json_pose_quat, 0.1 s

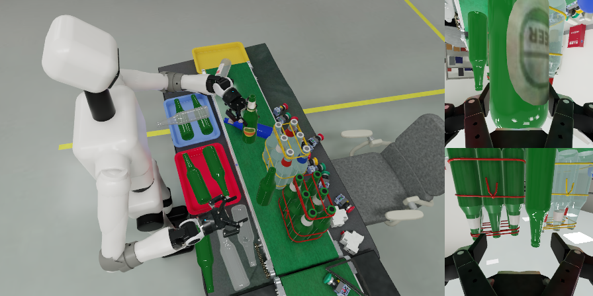R 387 -304 230, 98 20 0, -20 98 0, 88. L 527 59 250, 43 -87 -24, 89 45 -5, 67. Camera 227 -661 1215, 13 53 -84, 97 -23 0
{"right": {"position": [0.387, -0.304, 0.230], "rotation": [0.704, -0.069, 0.704, 0.070], "gripper": 0.088}, "left": {"position": [0.527, 0.059, 0.250], "rotation": [0.514, 0.399, 0.680, -0.337], "gripper": 0.067}}

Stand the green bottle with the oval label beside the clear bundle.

{"right": {"rotation": [0.704, -0.069, 0.704, 0.071]}, "left": {"position": [0.532, 0.054, 0.250], "rotation": [0.514, 0.391, 0.687, -0.333], "gripper": 0.025}}
